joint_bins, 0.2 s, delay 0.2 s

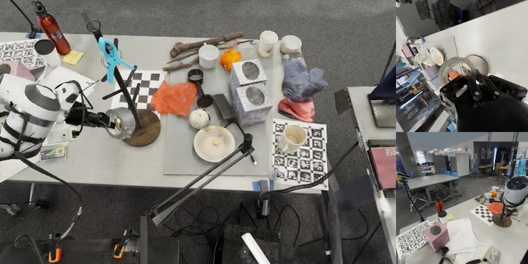R joints 13 19 -8 -126 -50 136 55, 559 -60 163, 10 -57 -82, 20 82 -54, 17. Camera 109 -359 997, 45 -1 -89, -2 -100 0

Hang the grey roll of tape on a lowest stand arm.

128 128 128 128 128 128 128 0
